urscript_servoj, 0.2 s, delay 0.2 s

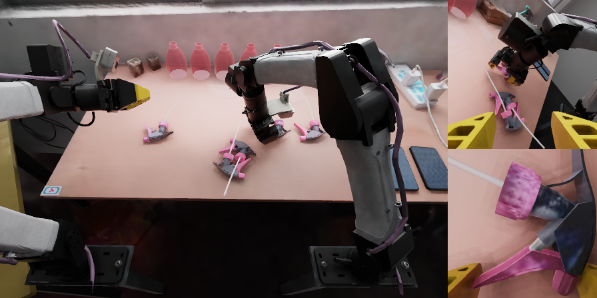R joints 32 132 102 -63 18 104, 386 -129 21, 11 -29 -95, -95 -31 -1, 71. L joints 6 84 48 -5 75 -5, 326 181 214, 28 -95 -17, -63 -31 71, 42. Camera -80 -6 558, 59 0 -81, 0 -100 0
servoj([0.5534, 2.2986, 1.7743, -1.1075, 0.3055, 1.8159]) # right
rq_move(63) # right
servoj([0.0987, 1.4713, 0.8346, -0.0945, 1.3143, -0.0917]) # left
rq_move(142) # left

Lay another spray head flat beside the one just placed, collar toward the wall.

servoj([0.5534, 2.2988, 1.7768, -1.1075, 0.3055, 1.8159]) # right
rq_move(14) # right
servoj([0.0664, 1.4485, 0.8186, -0.0717, 1.2456, -0.1644]) # left
rq_move(34) # left
